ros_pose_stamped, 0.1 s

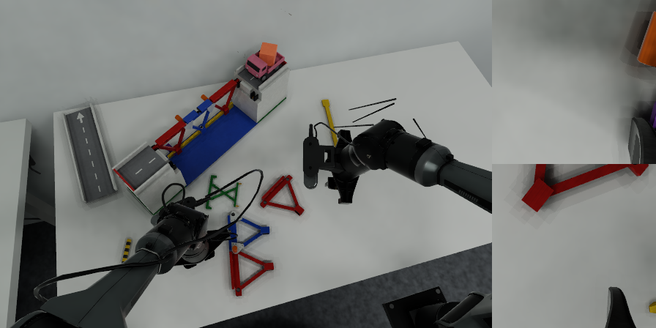R 324 -194 87, 20 7 -98, 94 -31 16, 36. L 247 119 12, -2 1 -100, 19 -98 -2, 13. Camera 98 54 740, 41 -11 -90, -26 -97 0
right_pose: {position: {x: 0.3244, y: -0.1943, z: 0.0874}, orientation: {x: 0.803, y: 0.587, z: 0.101, w: 0.028}}
right_gripper: {position: 0.0359}
left_pose: {position: {x: 0.2471, y: 0.1189, z: 0.0119}, orientation: {x: -0.996, y: -0.093, z: 0.009, w: 0.008}}
left_gripper: {position: 0.0135}

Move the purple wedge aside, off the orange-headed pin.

right_pose: {position: {x: 0.3330, y: -0.1683, z: 0.0794}, orientation: {x: 0.741, y: 0.668, z: 0.070, w: 0.020}}
right_gripper: {position: 0.0369}
left_pose: {position: {x: 0.2470, y: 0.1150, z: 0.0117}, orientation: {x: -0.996, y: -0.092, z: 0.009, w: 0.003}}
left_gripper: {position: 0.0000}
